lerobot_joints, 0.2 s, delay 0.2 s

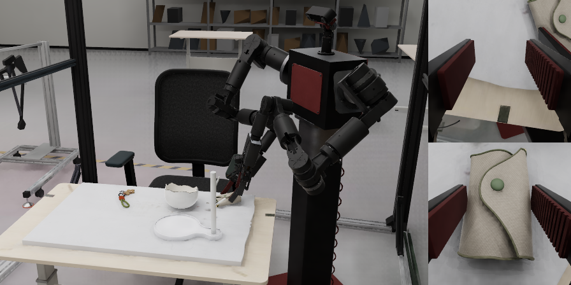R joints -49 99 26 -93 -8 98 86, 356 7 26, 65 10 -75, 14 -99 -1, 59. L joints 36 79 -36 -112 -43 102 -81, 351 118 110, 21 -15 -97, -29 -95 8, 48. Camera 1018 1681 920, -32 -88 -34, -94 34 0
{"right_j1.pos": -49.1, "right_j2.pos": 98.9, "right_j3.pos": 25.6, "right_j4.pos": -93.2, "right_j5.pos": -8.3, "right_j6.pos": 98.0, "right_j7.pos": 85.6, "right_grip.pos": 69, "left_j1.pos": 36.0, "left_j2.pos": 79.0, "left_j3.pos": -36.0, "left_j4.pos": -111.6, "left_j5.pos": -43.3, "left_j6.pos": 101.9, "left_j7.pos": -81.1, "left_grip.pos": 56}

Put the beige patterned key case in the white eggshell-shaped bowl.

{"right_j1.pos": -44.1, "right_j2.pos": 86.9, "right_j3.pos": 34.2, "right_j4.pos": -109.9, "right_j5.pos": 6.1, "right_j6.pos": 102.5, "right_j7.pos": 73.2, "right_grip.pos": 57, "left_j1.pos": 36.3, "left_j2.pos": 79.0, "left_j3.pos": -36.1, "left_j4.pos": -111.7, "left_j5.pos": -43.2, "left_j6.pos": 101.4, "left_j7.pos": -80.9, "left_grip.pos": 58}
